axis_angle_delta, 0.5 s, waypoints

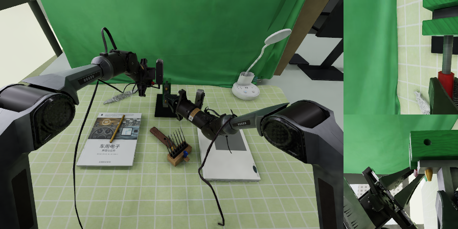R 483 42 100, 71 71 -3, -3 -1 -100, 9. L 550 124 121, 60 -23 -77, -79 1 -62, 14. Camera 13 38 515, 67 -2 -74, 1 -100 4

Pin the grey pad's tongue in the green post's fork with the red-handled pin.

right gripper: 0.0
left position: -0.1 -0.4 0.0; rotation: 0.04 0.69 0.72 0.7; gripper: 0.0
